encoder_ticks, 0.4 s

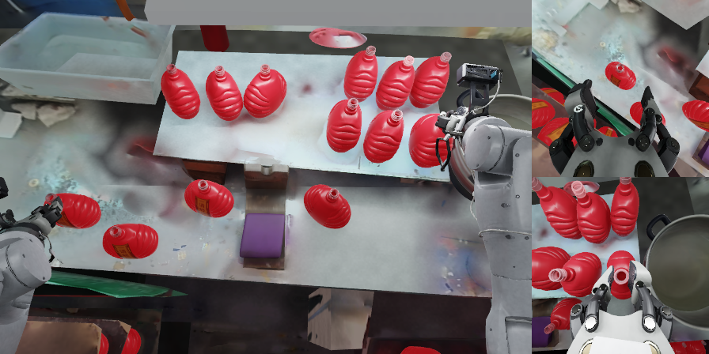R joints -30 -61 70 -67 -59 14 63, 683 -378 274, 73 -10 -67, -14 -99 -1, 24. L joints 87 -35 -97 -109 41 43 -56, 462 527 237, 63 39 -67, 53 -85 0, 79. Camera 245 39 923, 40 0 -92, 1 -100 0
1706,1350,2840,1281,1371,2204,2770,24,3035,1652,949,808,2514,2534,1416,79

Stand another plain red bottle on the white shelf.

1711,1339,2835,1315,1368,2196,2746,0,3035,1652,949,808,2514,2534,1416,80
